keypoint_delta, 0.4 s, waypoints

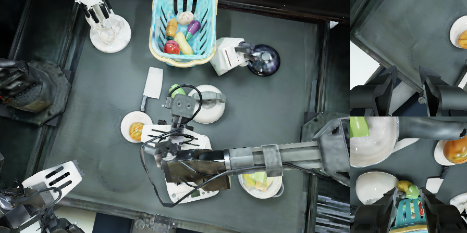R -4 613 81, 2 87 49, -97 -10 21, 35. L -255 533 -47, -4 100 8, 85 -1 52, 32. Camera 719, 0 99 17, 100 0 0

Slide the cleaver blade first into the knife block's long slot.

R412536526497464553511466543 L495500497506500502497500499
